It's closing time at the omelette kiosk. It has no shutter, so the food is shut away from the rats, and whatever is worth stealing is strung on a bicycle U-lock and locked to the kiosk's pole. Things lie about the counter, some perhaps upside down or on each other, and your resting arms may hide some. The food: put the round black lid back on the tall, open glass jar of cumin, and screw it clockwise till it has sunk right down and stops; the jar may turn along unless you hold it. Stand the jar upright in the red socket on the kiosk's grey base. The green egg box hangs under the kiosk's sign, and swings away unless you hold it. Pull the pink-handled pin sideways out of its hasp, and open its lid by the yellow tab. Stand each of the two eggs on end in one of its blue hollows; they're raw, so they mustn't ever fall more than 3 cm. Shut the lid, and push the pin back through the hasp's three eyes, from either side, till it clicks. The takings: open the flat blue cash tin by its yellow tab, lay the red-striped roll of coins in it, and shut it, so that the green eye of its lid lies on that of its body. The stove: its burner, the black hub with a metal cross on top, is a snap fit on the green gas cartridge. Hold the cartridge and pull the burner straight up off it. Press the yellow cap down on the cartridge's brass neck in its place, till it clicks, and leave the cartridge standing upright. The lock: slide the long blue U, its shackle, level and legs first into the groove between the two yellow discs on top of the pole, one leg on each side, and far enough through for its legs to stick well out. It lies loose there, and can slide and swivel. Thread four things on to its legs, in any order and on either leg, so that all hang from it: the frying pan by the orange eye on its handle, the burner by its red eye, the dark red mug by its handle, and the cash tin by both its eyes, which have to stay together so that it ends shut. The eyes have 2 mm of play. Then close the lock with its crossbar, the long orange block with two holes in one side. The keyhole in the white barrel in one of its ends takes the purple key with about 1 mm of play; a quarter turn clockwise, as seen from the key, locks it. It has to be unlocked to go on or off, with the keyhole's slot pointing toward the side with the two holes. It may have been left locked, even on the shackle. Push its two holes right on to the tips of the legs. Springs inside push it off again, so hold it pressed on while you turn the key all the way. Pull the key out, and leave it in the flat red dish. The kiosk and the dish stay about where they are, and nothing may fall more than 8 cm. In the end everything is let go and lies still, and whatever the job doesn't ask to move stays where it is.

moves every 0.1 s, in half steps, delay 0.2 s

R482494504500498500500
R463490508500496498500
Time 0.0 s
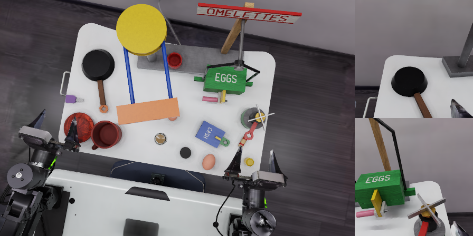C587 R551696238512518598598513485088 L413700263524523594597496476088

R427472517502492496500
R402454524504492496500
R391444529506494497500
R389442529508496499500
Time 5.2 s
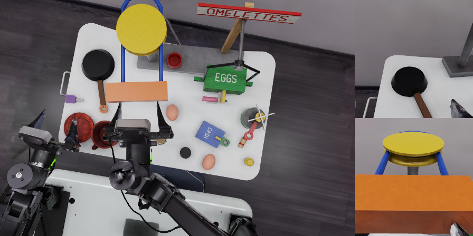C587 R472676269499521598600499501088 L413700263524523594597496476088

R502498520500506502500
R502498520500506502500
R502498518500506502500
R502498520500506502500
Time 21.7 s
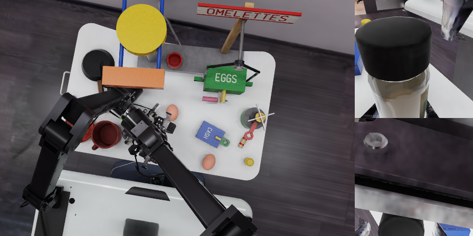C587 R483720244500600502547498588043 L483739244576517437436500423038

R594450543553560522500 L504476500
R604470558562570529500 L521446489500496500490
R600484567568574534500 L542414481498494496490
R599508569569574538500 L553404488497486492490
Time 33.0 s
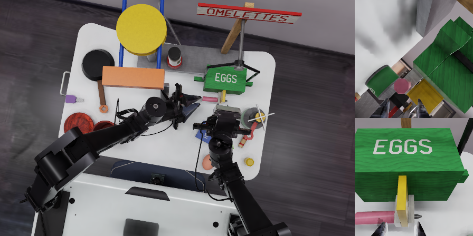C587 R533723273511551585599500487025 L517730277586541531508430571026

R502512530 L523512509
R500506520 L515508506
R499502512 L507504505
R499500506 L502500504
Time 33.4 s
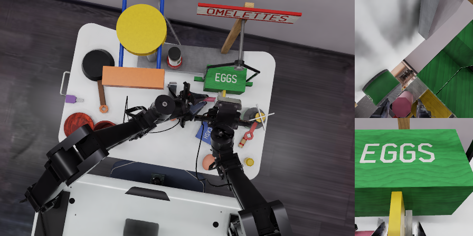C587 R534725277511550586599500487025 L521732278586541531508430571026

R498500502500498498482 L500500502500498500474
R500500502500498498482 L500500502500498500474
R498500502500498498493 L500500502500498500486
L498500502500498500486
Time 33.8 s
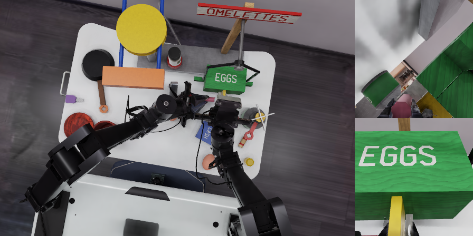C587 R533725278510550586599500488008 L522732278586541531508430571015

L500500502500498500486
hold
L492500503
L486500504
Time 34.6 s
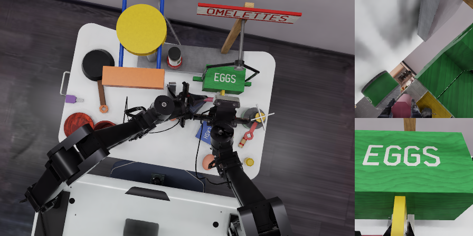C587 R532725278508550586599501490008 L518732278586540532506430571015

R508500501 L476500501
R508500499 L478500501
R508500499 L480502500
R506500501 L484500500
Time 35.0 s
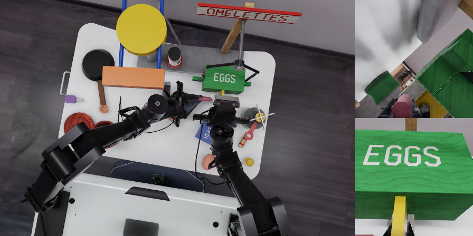C587 R532725278509551586599500490008 L515732279586540532506430571015

R504498502 L484500500
R502500500 L482498500
R502500500 L490494501
L498488502
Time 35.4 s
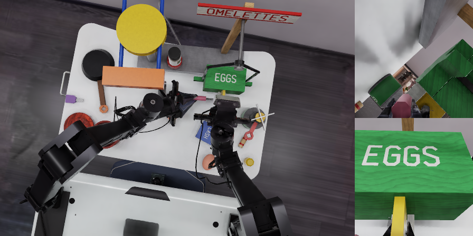C587 R533725278510551586599499489008 L511734279585542532507431572015

L502486500
L502486500
L502486498
L502488498
L502492498
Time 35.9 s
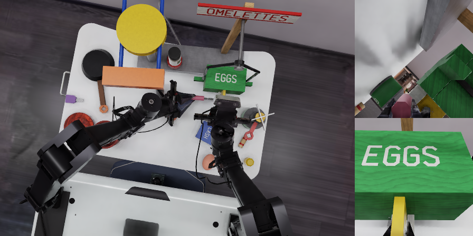C587 R533725278510551586599499489008 L511734280585542532507431572015

L500496500
hold
hold
hold
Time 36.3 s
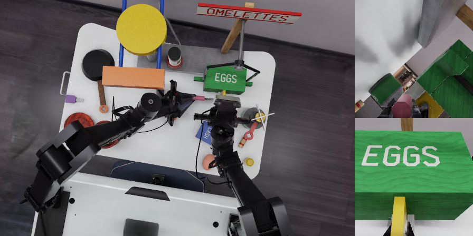C587 R533725278510551586599499489008 L511733280585541532507430571015

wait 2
R500490504506500501500 L487496495
R499480506510500501500 L473494491
R500458518518500500500 L442488485
R501436528526500499500 L419484477
R501420540536500498500 L406478473
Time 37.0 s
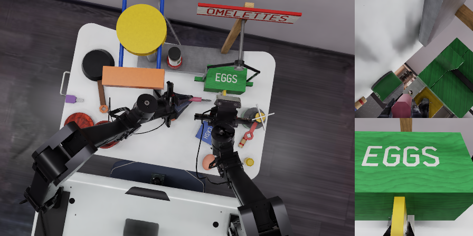C587 R534725278510549586599499489008 L505732277585541531507431572015

R502414548538500500500 L400476473
R502424552536500500500 L406478491
R500436552534500498500 L417484510
R501442556534500498500 L436490540
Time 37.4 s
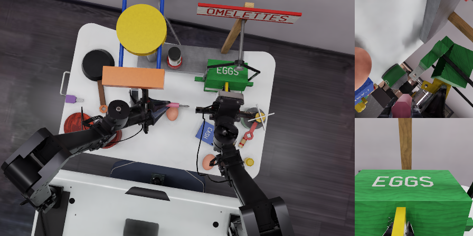C587 R535713286512531594599499488008 L485727273585541532506430572015

R503448558534498498500 L451498562500502504490
R503454558534498498500 L470502556
R501458558534498498500 L482508536
R499466542526498501500 L493514511494504503490
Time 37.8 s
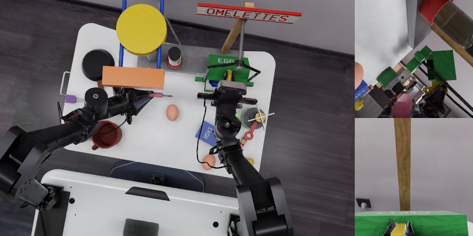C587 R536706298513514598599499487008 L475723285585539535505428569015

R497470529520496502500 L496514500494504503490
R496474515514498502500 L500512496
R495474507512498503500 L500512496
R496476502510498501517 L500512496
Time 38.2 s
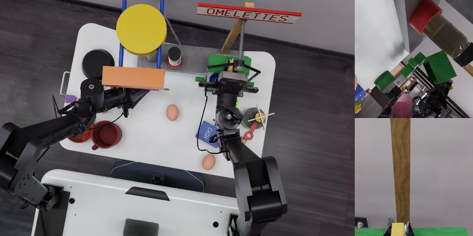C587 R537705304513505599599499487008 L474724286586540533507429570015

R496476500510498501517 L500512498
R496486498506498501510 L500508498
R494496499
R494498499
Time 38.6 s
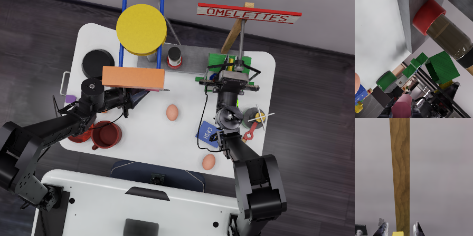C587 R537702305513500599599500487024 L474725286586541532507430571015

R496500498
hold
R496500486
R495500474
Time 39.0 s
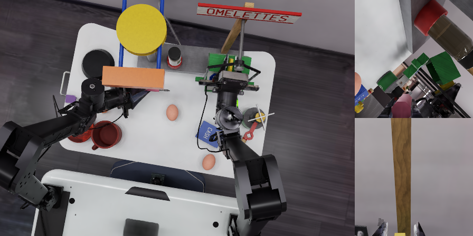C587 R536702305512500599599500488024 L474725286586541532507430571015

R494496448
R494494428
R479506422491498507533
R465520424481496512533
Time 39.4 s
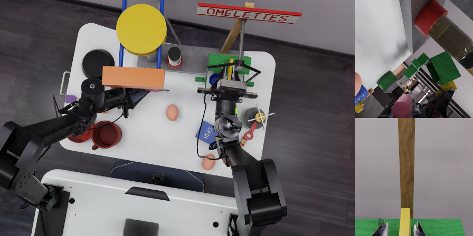C587 R535703295511501599599499489024 L474725286586541532507430571015

R441548430464492516519
R426574432448490518500
R415586431441492515500
R417592429439496509500
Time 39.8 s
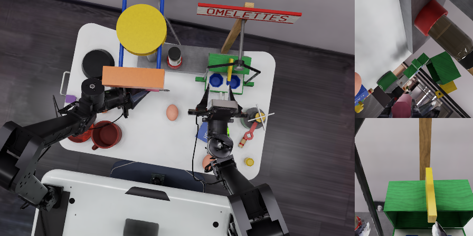C587 R522708281502520598600508496056 L474725286586541532507430571015

R419592427442500501500
R421588427445504496500
R425584428452506489500
R431582428456508483500
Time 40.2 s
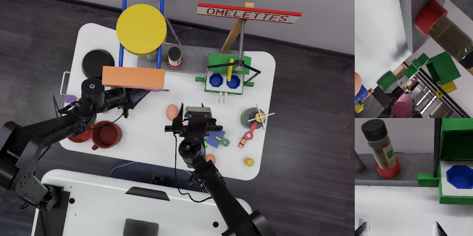C587 R503723268496553585599511498056 L474725286586541532507430571015

R453562443468508484500
R475544461480508486500
R500522482491508489500
R509508493497506492500
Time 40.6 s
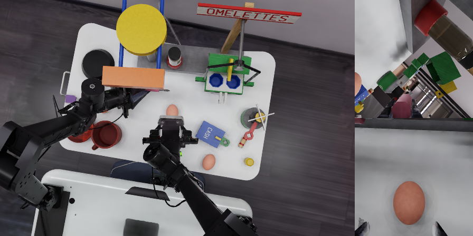C587 R490734257501570572600503496056 L474725286586541532507430571015

R512502501501504494500
R510502501501504494500
R510502501
R508502501
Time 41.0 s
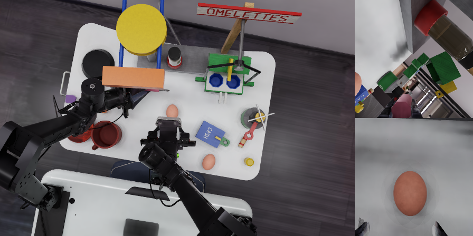C587 R490735256503571571600501494056 L474725286586541532507430571015

R506500499
R504500500
hold
hold
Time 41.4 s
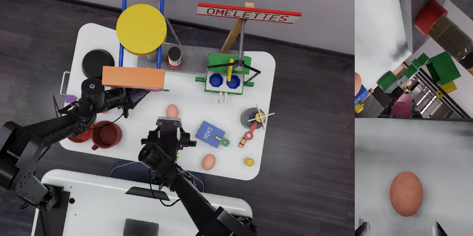C587 R491735256505571571600499493056 L474725286586541532507430571015

hold
R503506506
R501512512500498500500
R501524524
R498532534500494502500
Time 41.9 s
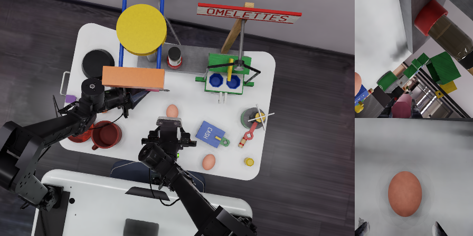C587 R492737257506571571600498493056 L474725286586541532507430571015

R497536539498492504500
R495536541500492504500
R492526531500494504500
R490516521500494502500
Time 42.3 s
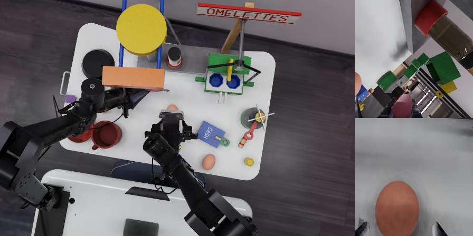C587 R493744264505571570600499494056 L474725286586541532507430571015

R491506513
R495502505
R494500503500498504479
R494500501500498504479
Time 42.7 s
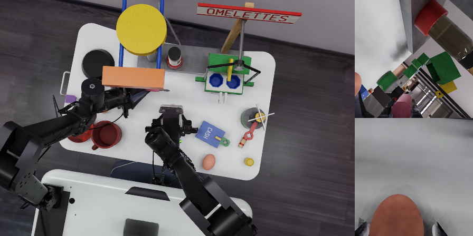C587 R493746267504571570600498495056 L474725286586541532507430571015

R494500501500498502489
R496500500500498502494
R498500500500498502494
R498500500500498502494
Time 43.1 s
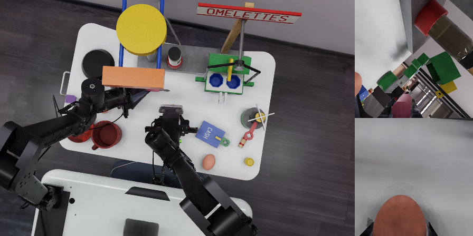C587 R492746267503571571600499496042 L474725286586541532507430571015

R500488500500498500504
R500476500
R508460503498490486500
R515450506499478474500
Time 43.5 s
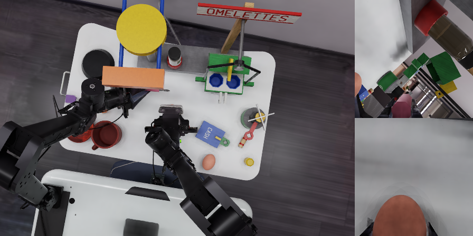C587 R492745267502571571600500497042 L474725286586541532507430571015

R527456511498458450500
R536466514496442432500
R542474515495432420500
R542474517494428418500
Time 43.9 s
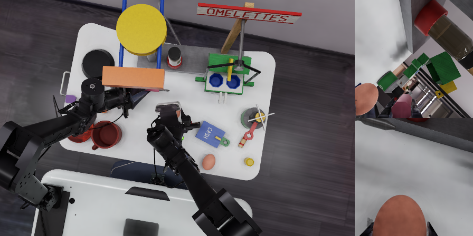C587 R498736269506571570591468525042 L474725286586541532507430571015

R540474517492428418500
R540474515492428416500
R540474515490426417500
R540472517488426419500
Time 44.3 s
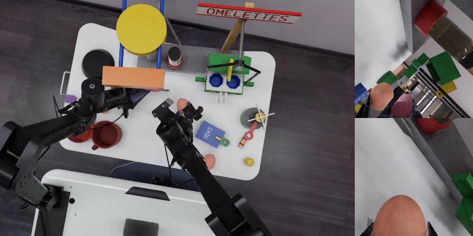C587 R505732272510571570553437557042 L474725286586541532507430571015

R540472517488428419500
R538472518486428419500
R538472518484426417500
R538472518484426417500
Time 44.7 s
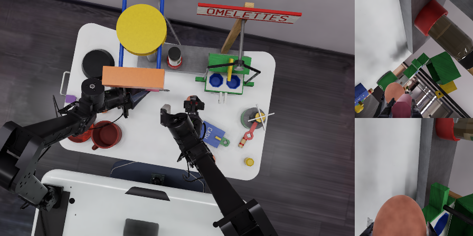C587 R513728276514571569487432572042 L474725286586541532507430571015

R540474515482426419500
R538474516480426420500
R536472518481428422500
R537474520481432426500
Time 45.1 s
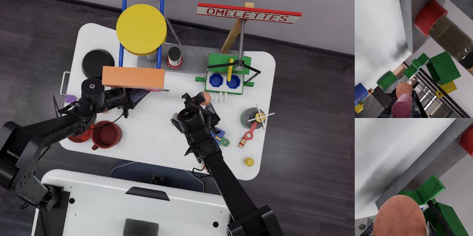C587 R521723279517571568429461558042 L474725286586541532507430571015

R528480531486450445500
R519486542490466463500
R510494549494480481500
R506500550497490492500
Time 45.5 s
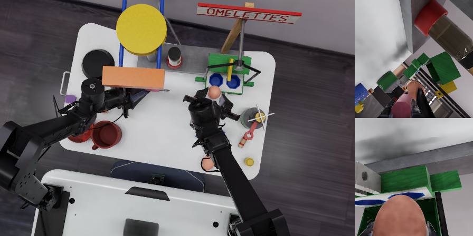C587 R526719285520570568405495532042 L474725286586541532507430571015

R505500540
R501498528
R500496514
R498498504
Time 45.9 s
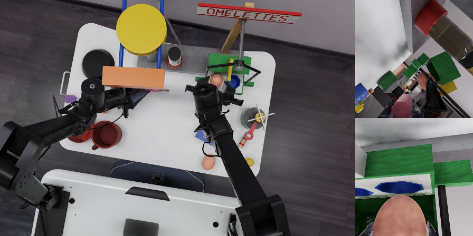C587 R528720293519570568404499529042 L474725286586541532507430571015

hold
hold
hold
R500502502
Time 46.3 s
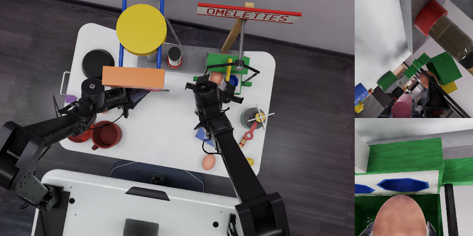C587 R527720294519571568404499528042 L474725286586541532507430571015

R500506504
R500516504502500500500
R499520506506500501500
R498522504
R500520504
R500514502
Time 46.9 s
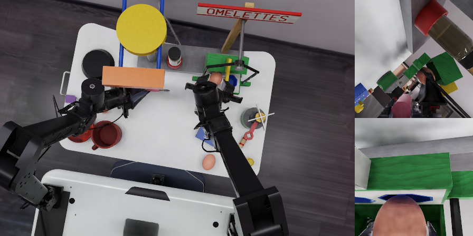C587 R527724294519570569404498528042 L474725286586541532507430571015

R500512502
R498510502
R496508502
R496508502498498500514
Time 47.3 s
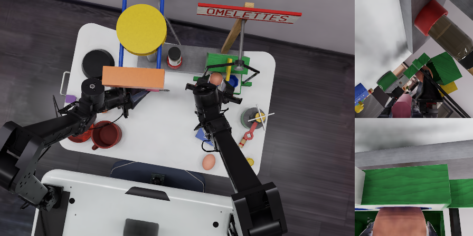C587 R528725294520569570404499529042 L474725286586541532507430571015

R496508502500498502508
R496508502
R495508505
R495508505
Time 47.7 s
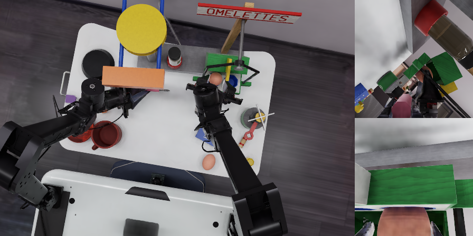C587 R528725294520569570405498530049 L474725286586541532507430571015

R495508505
R494502501
R492496497
R488482485
R487466473
R490452465
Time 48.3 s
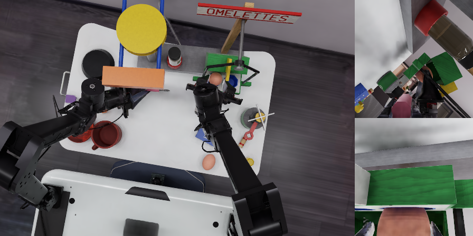C587 R527723293519569570404498528049 L474725286586541532507430571015

R494452462
R496466468
R499478474
R502492484
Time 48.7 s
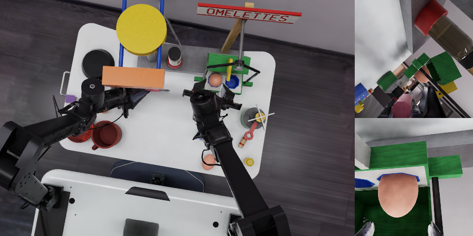C587 R525715288518569571404497527049 L474725286586541532507430571015

R503498492
R504500496
R504500496
R504500496
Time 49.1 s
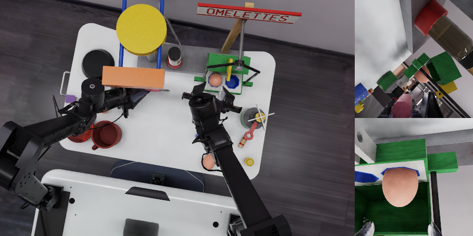C587 R525714286518569570404498527049 L474725286586541532507430571015

hold
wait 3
R500506484486500500509
R500514466474498501509
R500530430447494508500
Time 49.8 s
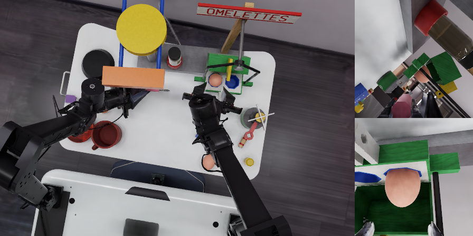C587 R525714285519571568404499528053 L474725286586541532507430571015

R500542401427492515500
R504552377412496520500
R504556367406500523500
R502558361403508530500
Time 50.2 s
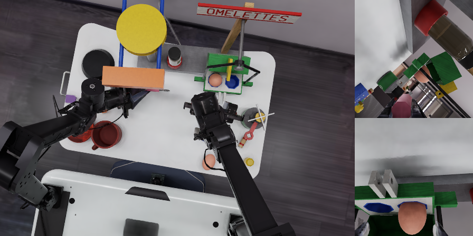C587 R526719270512592536403503525057 L474725286586541532507430571015

R499552357401514532500
R498544363405520535500
R496538368412524537500
R494524400433522528500
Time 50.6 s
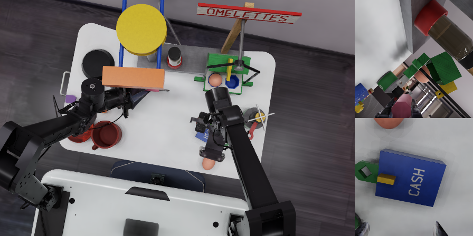C587 R527730247494597477405502533057 L474725286586541532507430571015

R494512428452516522500
R491502461473510513500
R491498477485504508500
R492496487493502505500
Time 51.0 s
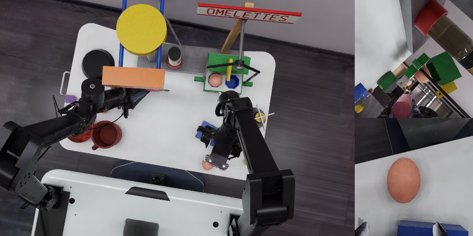C587 R528734234478584451410502543057 L474725286586541532507430571015

R493496489493502505500
R493496489493502505500
R495496489493502505500
R497496492
R498498496
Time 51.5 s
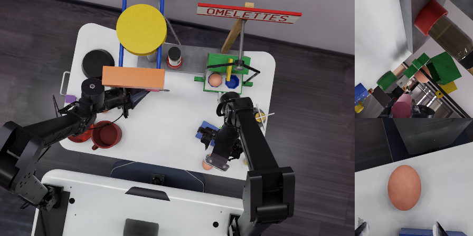C587 R527733233477583449410501543057 L474725286586541532507430571015

hold
hold
hold
hold
